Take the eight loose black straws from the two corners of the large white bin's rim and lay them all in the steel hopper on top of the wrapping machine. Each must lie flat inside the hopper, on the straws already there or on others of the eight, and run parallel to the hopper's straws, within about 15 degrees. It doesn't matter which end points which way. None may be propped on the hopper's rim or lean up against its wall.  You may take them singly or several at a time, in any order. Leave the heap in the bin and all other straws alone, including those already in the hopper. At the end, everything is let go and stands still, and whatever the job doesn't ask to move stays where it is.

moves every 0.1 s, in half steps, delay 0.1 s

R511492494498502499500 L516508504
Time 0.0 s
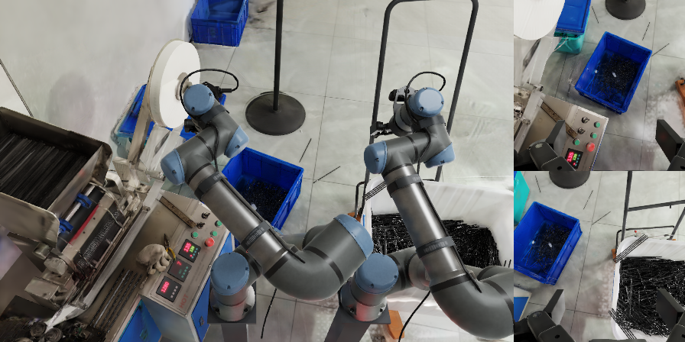C551 R606744482501588547600500498088 L465741482500587549600499500088

R524484488497504501500 L530516510500502500500
R540472479496508500500 L555528518497506501500
R551468475493510502500 L569534521497508501500
R559460470491514501500 L594546529497510501500
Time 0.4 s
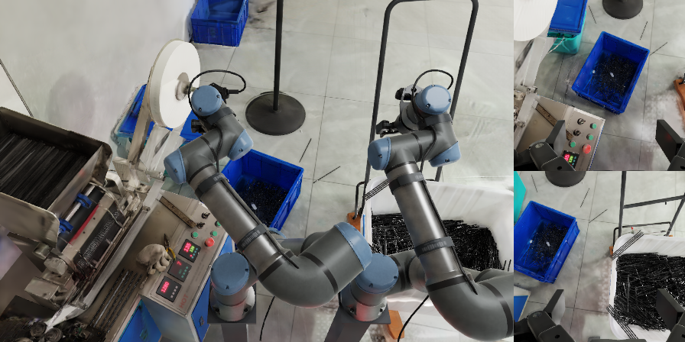C551 R611741480502589545600500494088 L472744484501588548600500498088

R565458467488516502500 L605554533497512501500
R565456467488520504500 L623562538495516502500
R565458467486520503500 L628566540492518503500
R565458467486520503500 L636568541492520503500
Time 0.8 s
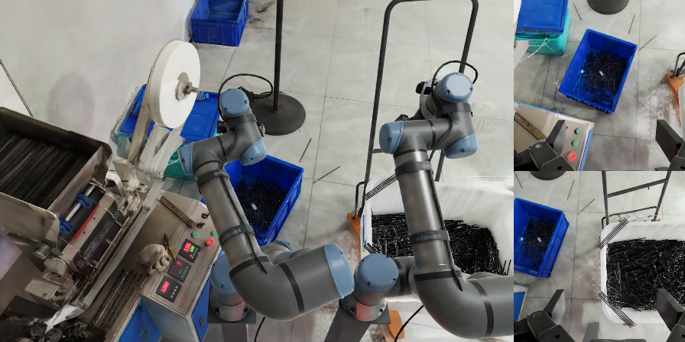C551 R623734474506592538599501484088 L492753490504589546599501490088

R565456466487520501500 L635570540492522503500
R563458467488518502500 L633570540494524504500
R560460468490516503500 L633572540492524503500
R551468475493510502500 L631574539492524503500
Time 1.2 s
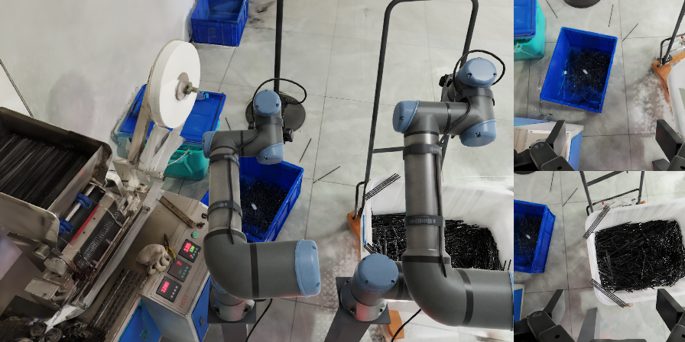C551 R634726467508595530596500472088 L516766498508591541597503476088

R542472480496508500500 L630574541492526503500
R529480488497504501500 L630576541494526504500
R522486489497504501500 L630576541492526503500
R509494495 L628578540492526503500
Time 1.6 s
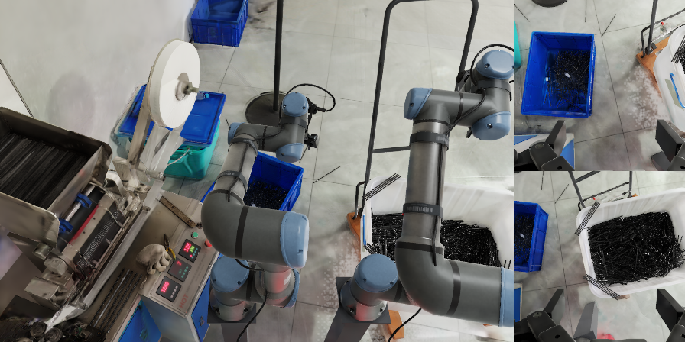C551 R641721464509596526594500467088 L540780505512593535592503460088

R503498497 L626580539491528505500
L627582537491528505492
L625584537491526505492
L625584539492524503489
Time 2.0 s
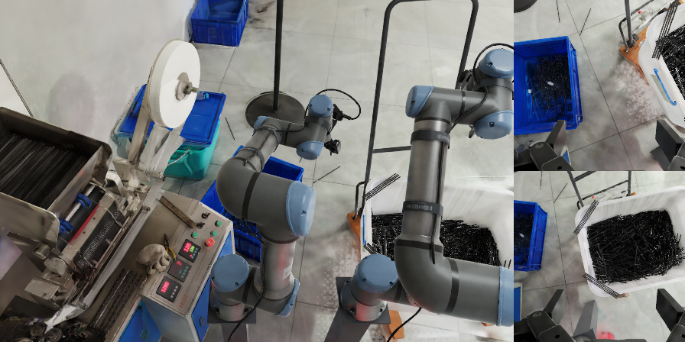C551 R642721463509596526594500466088 L564795512515595528583503445084

L625586539492524503500
L623588538492524503492
L622590535494524504495
L622592535495522502491
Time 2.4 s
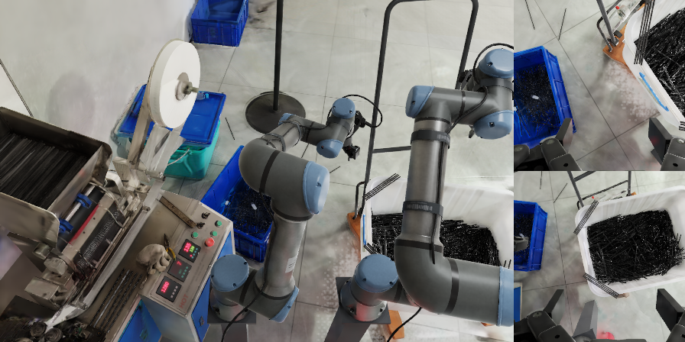C551 R642721463509596526594500466088 L586810520516596521574502433074

L622594535495522502500
L621596537495518502492
L620596534495518502500
L618594534495514502492
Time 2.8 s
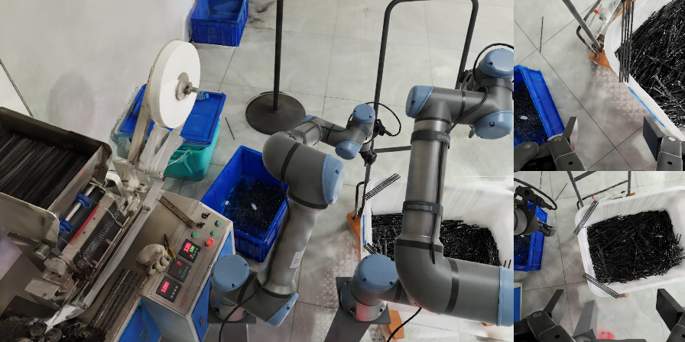C551 R642720463509596526594500466088 L608827526517597516565501424066

L614592532495512502495
L602582530497506501491
L590574527
L569558521
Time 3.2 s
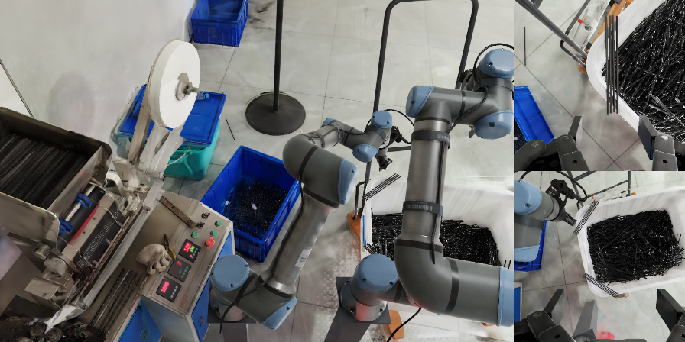C551 R642720463509596526594500466088 L628843533517598513560500420057

L558548517
L535532510
L526522506
L510512502
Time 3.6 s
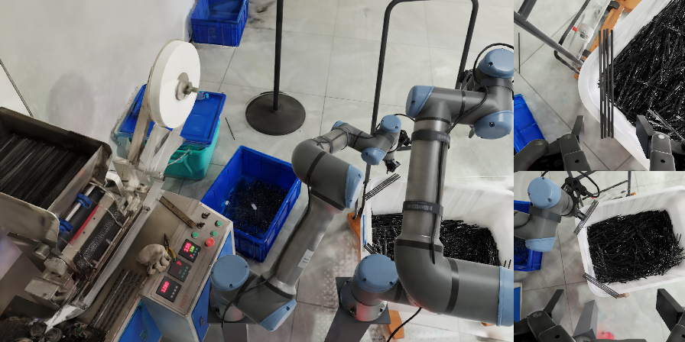C551 R642720463509596526594500466088 L638851536517598513560500420054

L504506500
hold
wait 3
L504514501500500500492
L505526504500500500492
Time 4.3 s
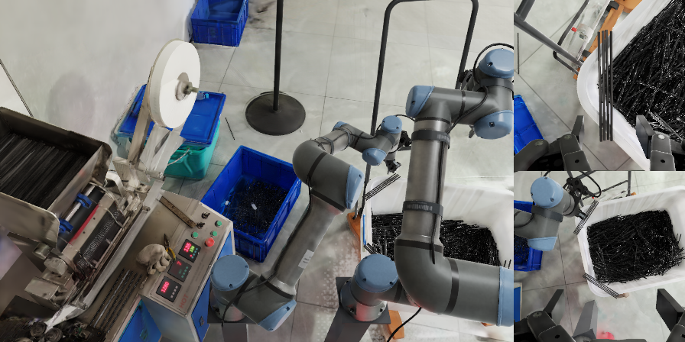C551 R642720463509596526594500466088 L639852536517598513560500420054

L509546506500500500493
L510554506
L514570508
L515578510
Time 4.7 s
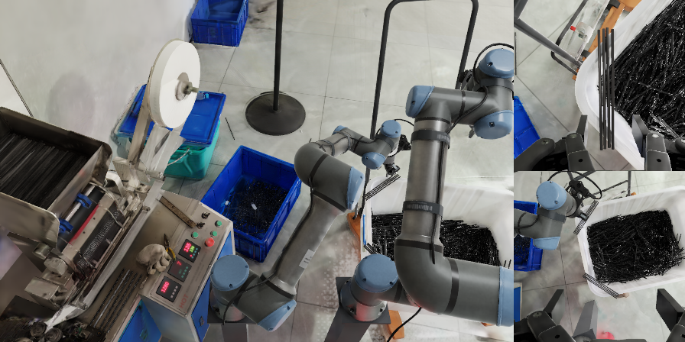C551 R642720463509596526594500466088 L640860537517598513560500420047

L515588510
L515588510
L515586510
L515584510
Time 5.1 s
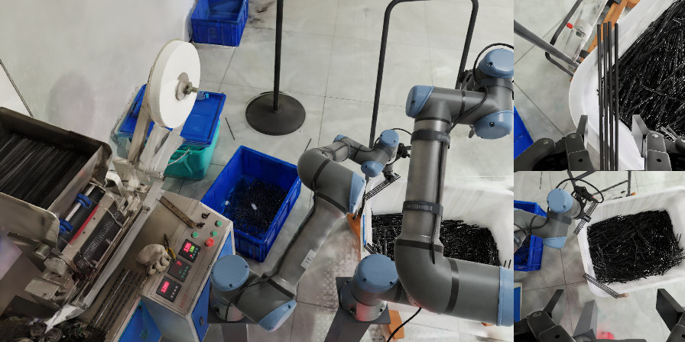C551 R642720463509596526594500466088 L643875539517598513560500420047

L514574508
L512566507
L509550506
L507542505
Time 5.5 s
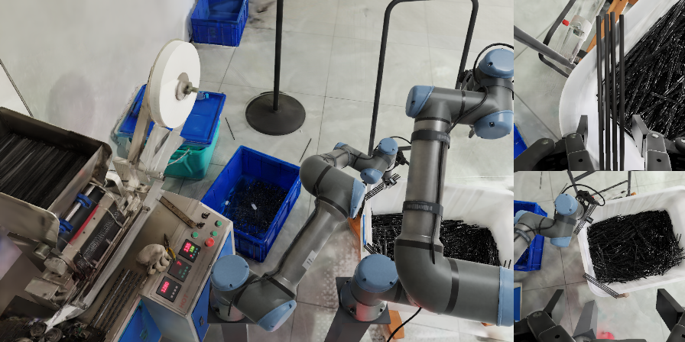C551 R642720463509596526594500466088 L645888541517598513560500420047

L504526501
L504516500
L503506499
L503504499
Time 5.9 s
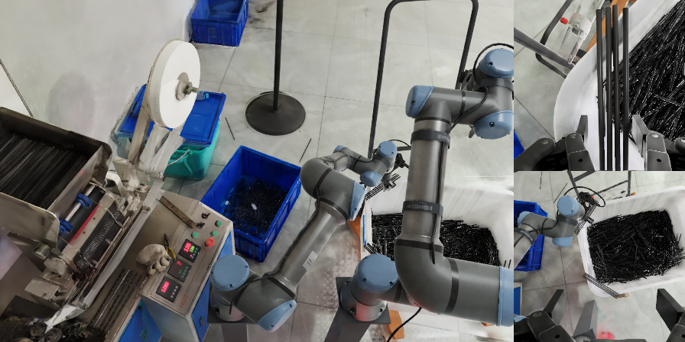C551 R642720463509596526594500466088 L646892541517598513560500420047

hold
hold
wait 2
L500500500500500500460
L500500500500500500460
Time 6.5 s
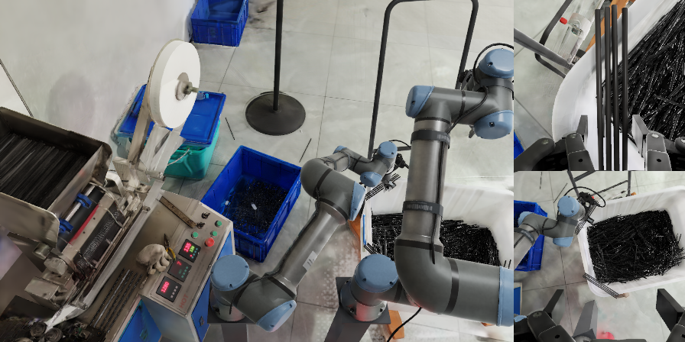C551 R642720463509596526594500466088 L646893541517598513560500420047

L500500500500500500460
L500500500500500500471
L500502500500500500480
L500502500500500500480
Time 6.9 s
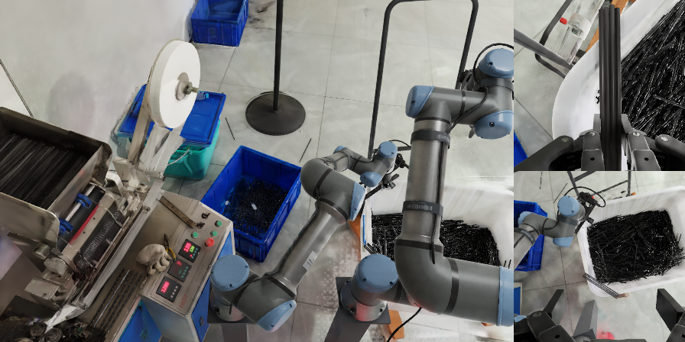C551 R642720463509596526594500466088 L646892541517598513560500420021

L500502500500500500480
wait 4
L498488499
L498476499
L498450499
L501428503
L501416503
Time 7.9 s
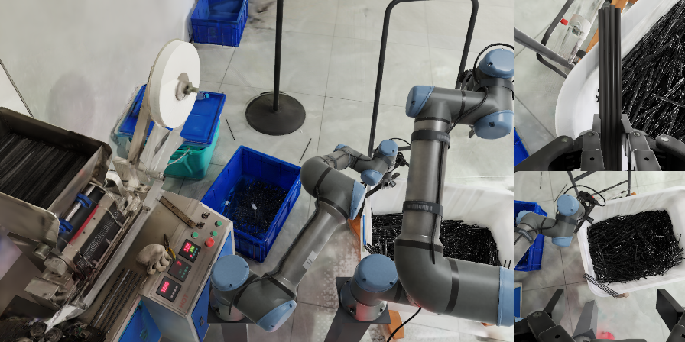C551 R642720463509596526594500466088 L646888541517598512560500420021

L501414503
L501442503
L500472500
L500494500
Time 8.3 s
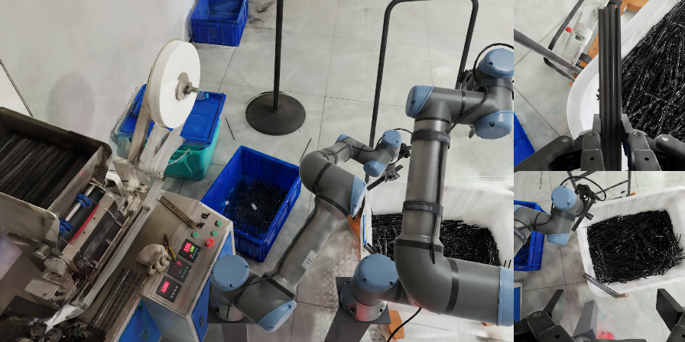C551 R642720463509596526594500466088 L646876541517598512560500420021

L500496500
L501492503
L501492503
L501494503
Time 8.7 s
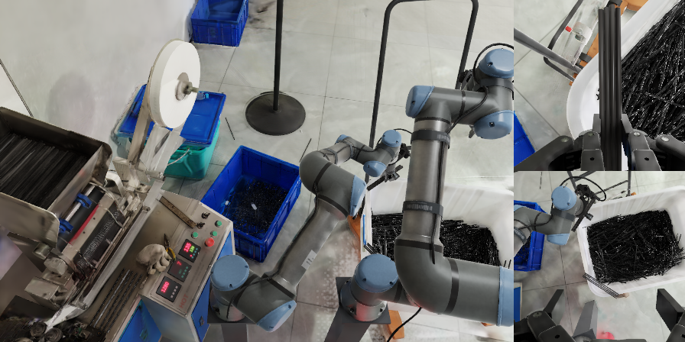C551 R642720463509596526594500466088 L646876541517598512560500420021

hold
hold
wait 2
L489486496
L480472492
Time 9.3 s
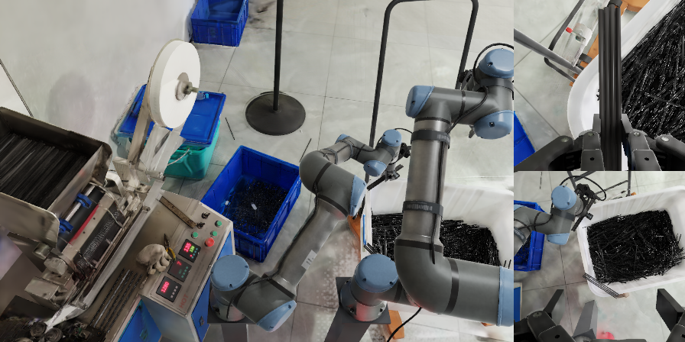C551 R642720463509596526594500466088 L646875541517598513560500420021

L462448487
L454436486
L437416479500496500490
L430404476
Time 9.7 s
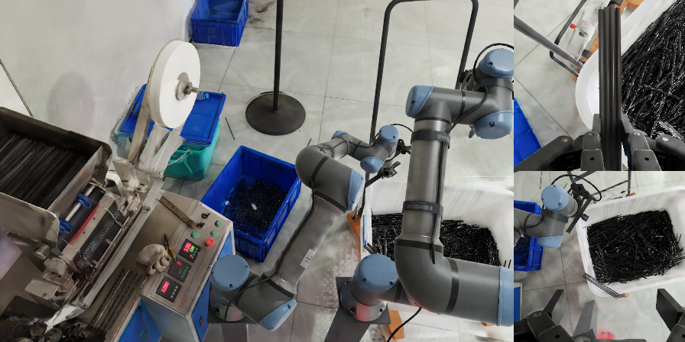C551 R642720463509596526594500466088 L639865539517598513560500420021

L415390471500494500490
L409386468
L404384466500494500490
L403386464500494500490
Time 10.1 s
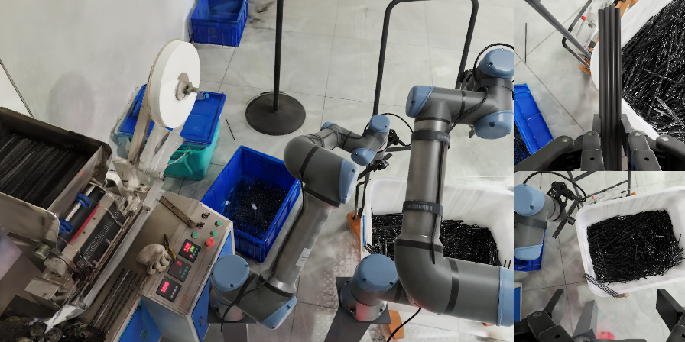C551 R642720463509596526594500466088 L624845533516598513562500422021

L399388462500492500490
L398392460500494500490
L396394459500494500490
L395396456500494500490
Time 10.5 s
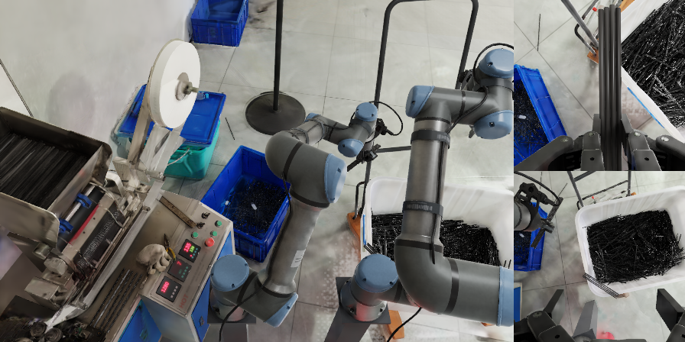C551 R642720463509596526594500466088 L605824526516598514566500424021

L391400455498492499490
L389404454498492499490
L388408451500492500490
L386408451500492500490
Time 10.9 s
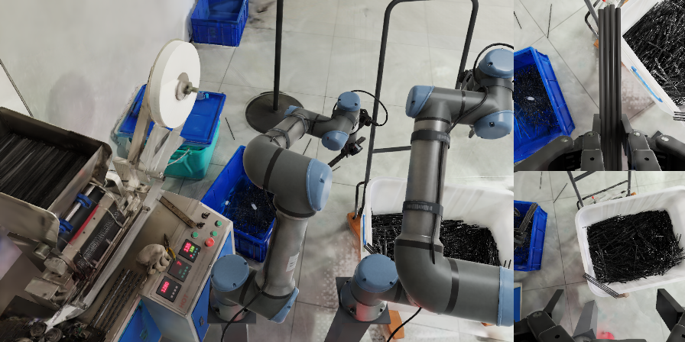C551 R642720463509596526594500466088 L585806518515598514569500428021

L385412448500492500490
L382414449500492500490
L382418445500492500490
L381420447500490500490
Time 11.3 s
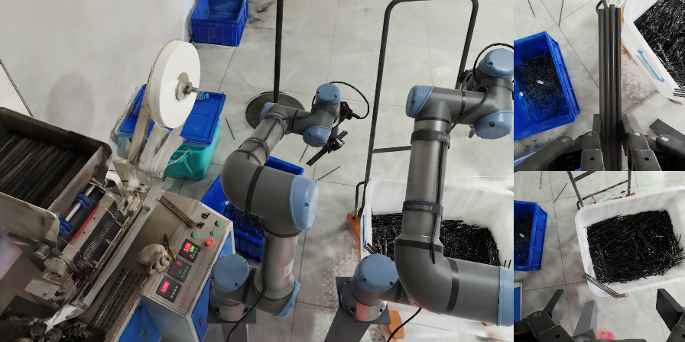C551 R642720463509596526594500466088 L564789508514598516573500431021

L380424444498490499490
L378424443500490500490
L378424443500492500490
L380424444500490500490
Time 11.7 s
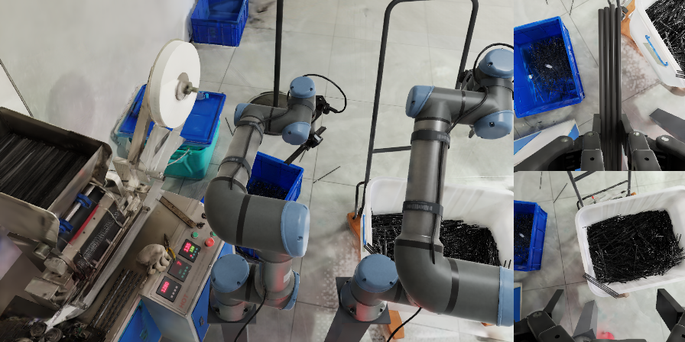C551 R642720463509596526594500466088 L541774498513598516577500436021

L380426444498490499490
L378426443500490500490
L378424443500492500490
L378422443500492500490
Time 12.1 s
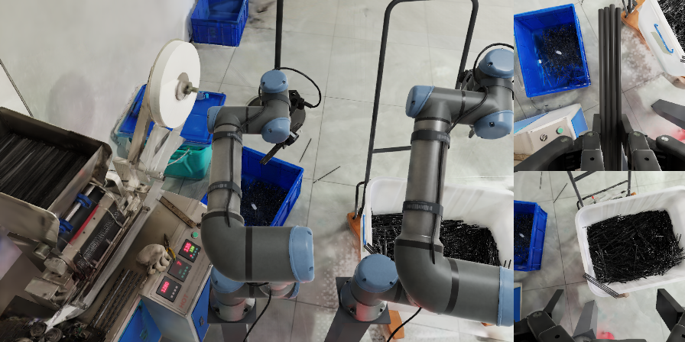C551 R642720463509596526594500466088 L519760488512598517581500441021

L379424446500490500490
L379424446500490500490
L379424446500490500490
L379424446501492498490
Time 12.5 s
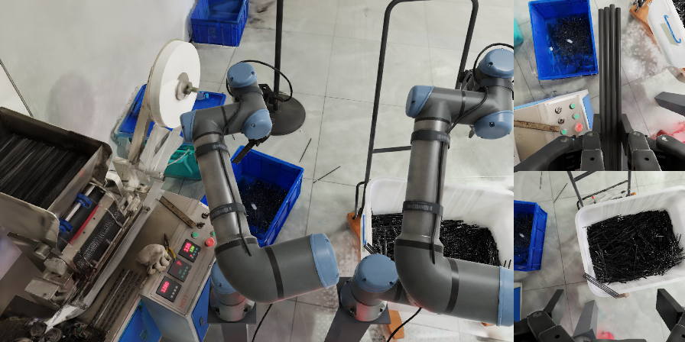C551 R642720463509596526594500466088 L496746477511598518584501446021

L377428447501492498490
L372430447500492500490
L369434450500490500490
L368438452500490500490
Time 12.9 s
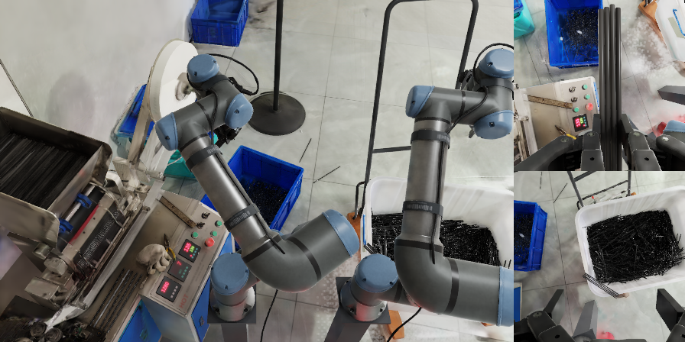C551 R642720463509596526594500466088 L473732467510598518587500450021

L362444456501492498490
L360450457500492500490
L356456462500492500490
L353460463498492499490
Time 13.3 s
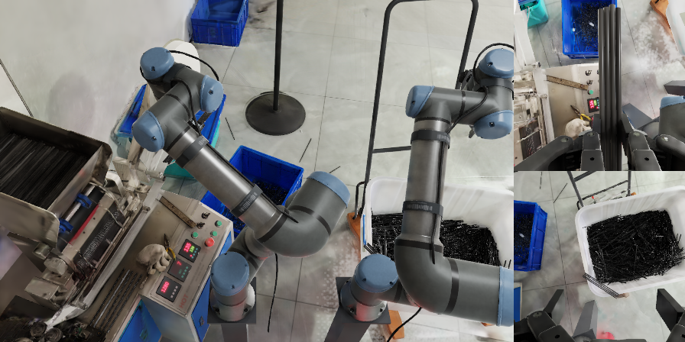C551 R642720463509596526594500466088 L448721459509598519589501455021

L350468466498492499490
L349474468500492500490
L348480472500494500490
L347484474501494498490
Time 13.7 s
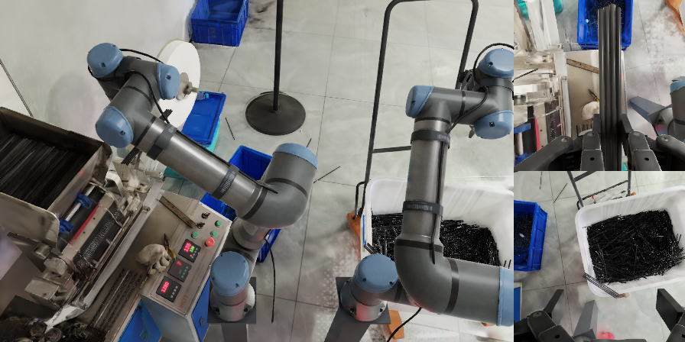C551 R642720463509596526594500466088 L421715452508598519592501460021

L345492479501494498490
L344498481501494498490
L342502487500494500490
L344508488
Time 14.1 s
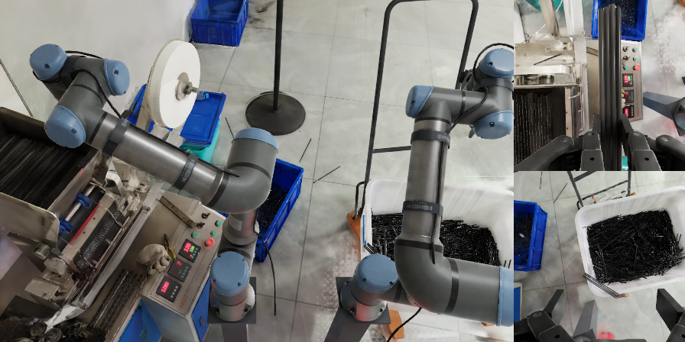C551 R642720463509596526594500466088 L393713448507598520593500463021

L345512490500496500490
L347516491500496500490
L364514491
L380514493
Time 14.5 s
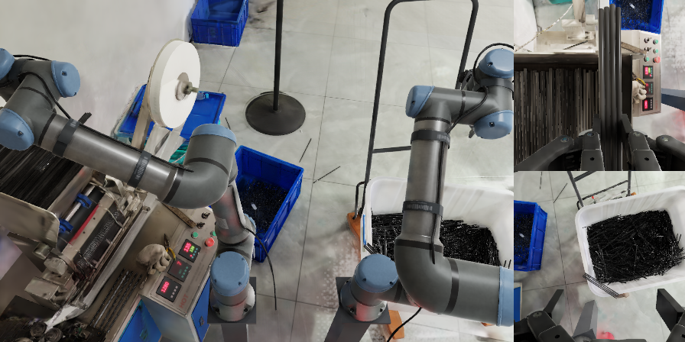C551 R642720463509596526594500466088 L365715447506598520594501466021

L406510493
L422512495
L449508497
L464508499
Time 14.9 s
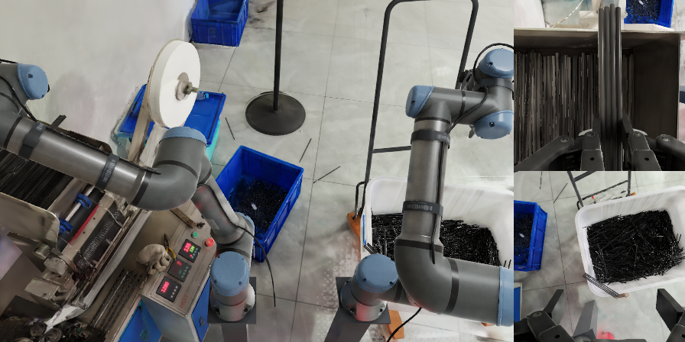C551 R642720463509596526594500466088 L349716446506598520594501466021

L484506498
L492506499
L498504499
hold
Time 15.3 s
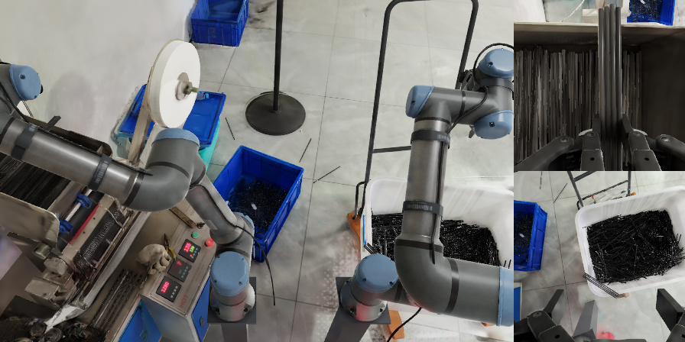C551 R642720463509596526594500466088 L346717446507598520594501466021

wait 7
L502512494
L506522491
L511538487
L513546488500502500490
L510564491
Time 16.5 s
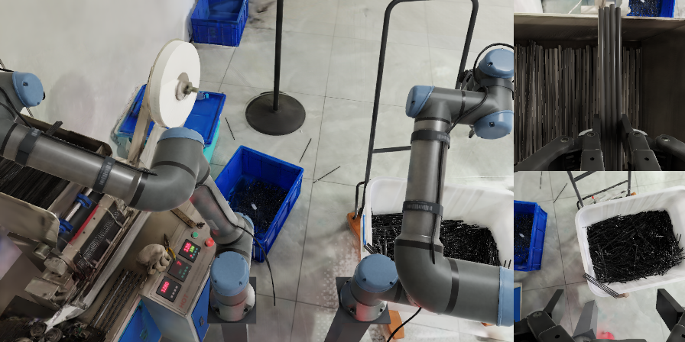C551 R642720463509596526594500466088 L347722444507598520594500466021

L507572494
L503580497
L503580499
L502572501
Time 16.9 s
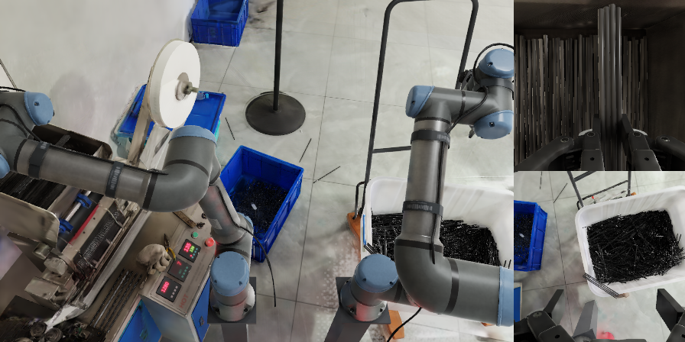C551 R642720463509596526594500466088 L347736443507598520594500466021

L502562501
L502546501
L502536501
L502522501
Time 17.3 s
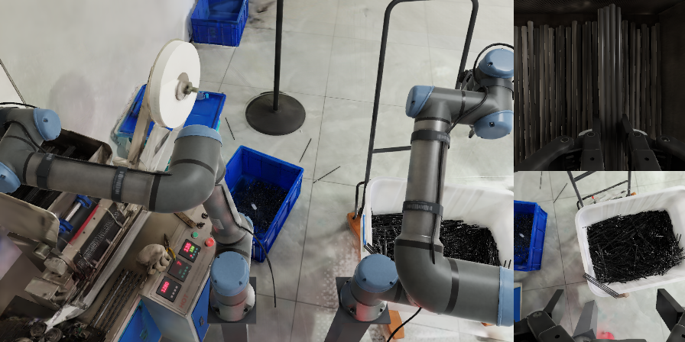C551 R642720463509596526594500466088 L347747443507598520594500466021

L502514501
L502504501
hold
hold
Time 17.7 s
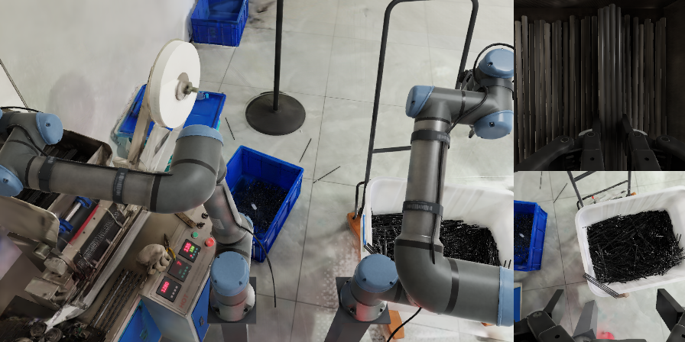C551 R642720463509596526594500466088 L347750443507598520594500466021

hold
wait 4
L500500500500502500514
L500500500500502500512
L500500500500500500512
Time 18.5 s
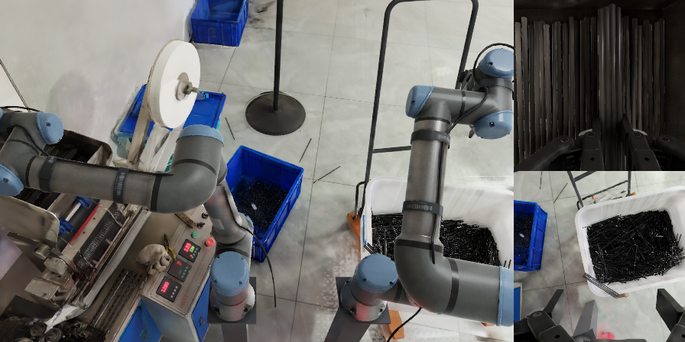C551 R642720463509596526594500466088 L348750443507598520594500465024

L500500500500500500506
hold
hold
hold
